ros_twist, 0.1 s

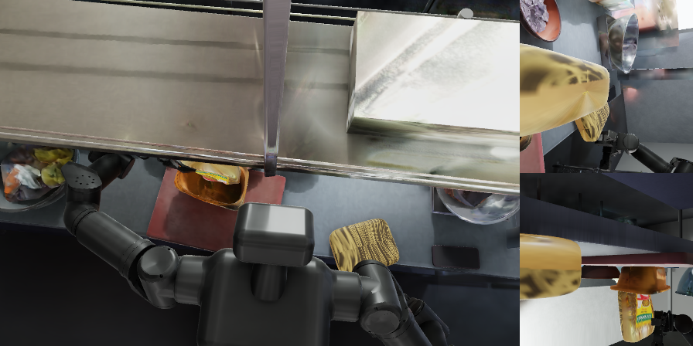R 99 -314 34, 64 77 -3, 1 3 100, 99. L 377 262 232, -16 -96 -24, -98 18 -6, 59. Camera -38 3 1416, 31 4 -95, 11 -99 -1

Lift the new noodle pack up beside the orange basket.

right_twist: {linear: {x: 0.000, y: 0.000, z: 0.000}, angular: {x: 0.00, y: 0.00, z: 0.00}}
right_gripper: {position: 0.098}
left_twist: {linear: {x: -0.004, y: -0.001, z: -0.004}, angular: {x: -0.01, y: 0.02, z: -0.03}}
left_gripper: {position: 0.048}
